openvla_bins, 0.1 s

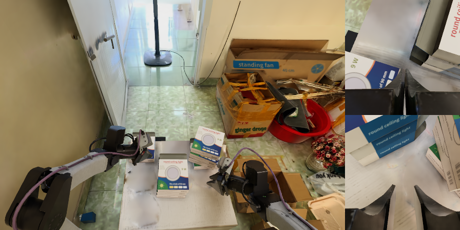R 159 272 756, -81 -9 58, 50 -62 60, 24. L -101 181 817, 82 8 56, 33 74 -59, 0. Camera 835, 2 -66 -75

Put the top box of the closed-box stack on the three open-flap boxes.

134 123 123 128 129 126 102 133 120 128 127 132 132 0
